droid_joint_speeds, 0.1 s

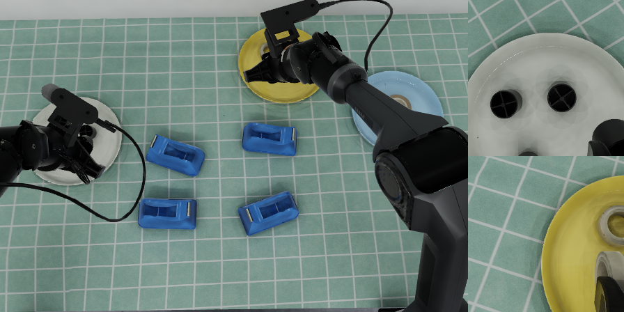R joints 22 119 -86 -1 29 2, 479 -106 82, 54 18 -82, 32 -95 0, 11. L joints -7 81 -44 -13 29 35, 312 237 98, 44 -10 -89, -51 -84 -16, 25. Camera -1 0 858, 35 -3 -93, -3 -100 3

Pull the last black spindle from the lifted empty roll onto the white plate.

[0.00, 0.00, -0.02, 0.00, 0.01, -0.01, 1.00, 0.18, 0.21, -0.16, -0.07, 0.23, 0.05, 0.78]
